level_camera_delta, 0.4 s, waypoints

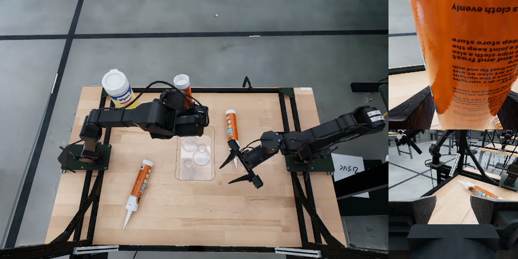R 104 802 169, -85 23 -47, -49 -6 87, 56. L -35 692 393, 30 55 78, 95 -15 -26, 46. Camera 1029, -1 92 39, 100 1 0

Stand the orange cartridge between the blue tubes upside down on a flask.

R500500500500500500501 L502495483513505506455
